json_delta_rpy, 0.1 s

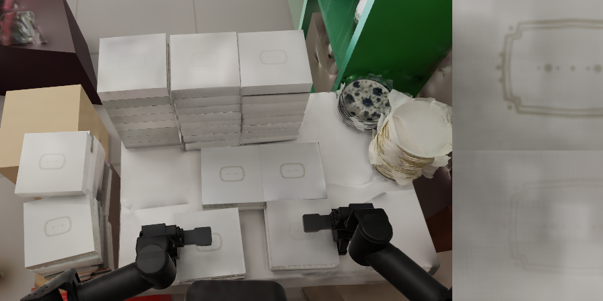R 362 -303 20, 0 4 -100, 100 9 0, 95. L 285 184 22, 0 -4 -100, -99 -15 0, 96. Camera 43 5 1232, 44 3 -90, 5 -100 -1

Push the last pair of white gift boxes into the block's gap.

{"right": {"position": {"x": -0.1, "y": 0.3, "z": 0.0}, "grip": 0.90}, "left": {"position": {"x": 6.6, "y": -11.2, "z": 0.2}, "rotation": {"roll": 0.0, "pitch": 0.0, "yaw": -0.2}}}
